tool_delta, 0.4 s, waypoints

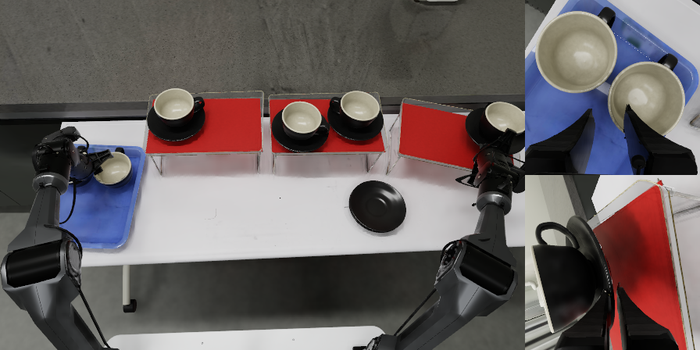R 612 749 498, 47 54 70, -29 84 -45, 6. L -428 820 452, -13 94 33, 85 -6 53, 28. Camera 936, 3 88 48, 100 -3 0

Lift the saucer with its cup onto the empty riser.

R500526516502500500494 L500500500500500500501
